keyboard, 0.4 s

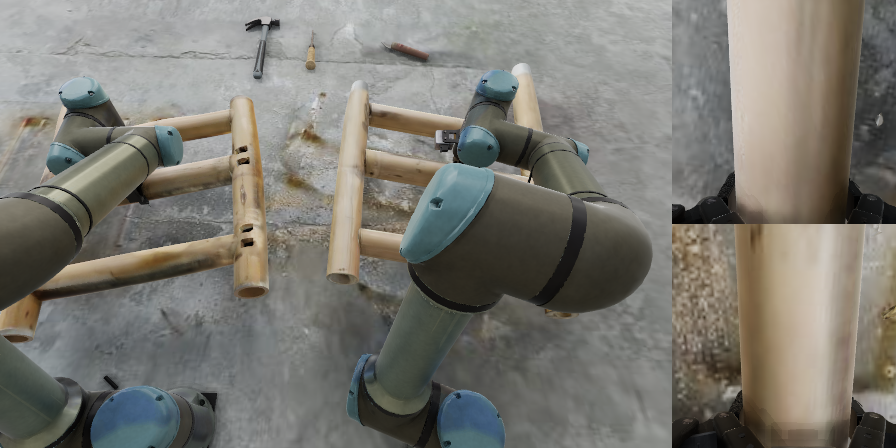R 330 810 598, 1 100 -1, 11 1 99, 74. L -480 811 562, -2 100 -2, 16 -2 -99, 77. Camera 913, 1 87 50, 100 -2 0

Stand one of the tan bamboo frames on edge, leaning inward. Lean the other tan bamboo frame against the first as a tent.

R> a31 r37 w3 i1 q2 j9 x39 L> d20 r37 w6 i2 e1 l9 x40
